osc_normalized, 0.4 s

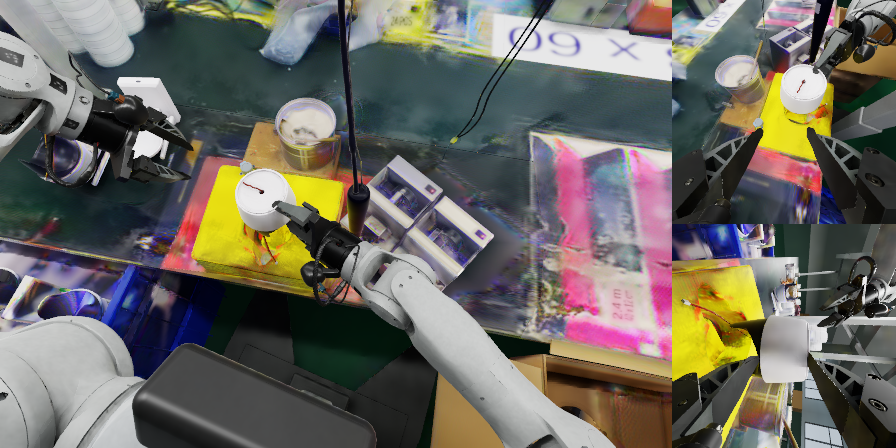R 333 165 187, 25 95 -19, 5 19 98, 65. L 335 343 261, 28 -54 -79, -89 -45 0, 63. Camera 115 -32 818, 35 14 -93, 38 -92 0

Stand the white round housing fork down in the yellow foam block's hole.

[-0.013, 0.008, -0.060, 0.000, 0.000, 0.000, 0.40, 0.081, -0.004, -0.102, 0.023, 0.008, 0.015, -0.55]
